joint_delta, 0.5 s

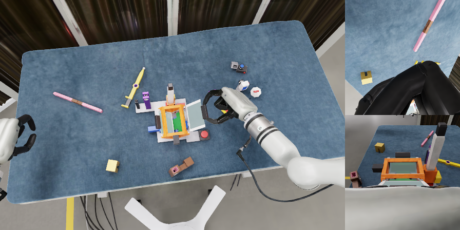R joints 31 -75 21 -119 -39 56 -22, 380 -129 135, 1 91 -42, 100 -1 0, 43, tips -20 93 115, -35 128 136, -30 86 77, -42 86 60, -61 81 54. L joints -18 -57 -1 -107 75 75 17, 370 359 179, 31 -46 -83, 91 -9 39, 9, tips 7 96 104, 32 108 137, 31 83 84, 45 84 67, 61 81 58. Camera 147 10 760, 35 -5 -93, -14 -99 0

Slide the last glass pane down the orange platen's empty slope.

R503485496506499507494457t500500500i500500500r500500500 L500500500500500500500506t500500500i500499500
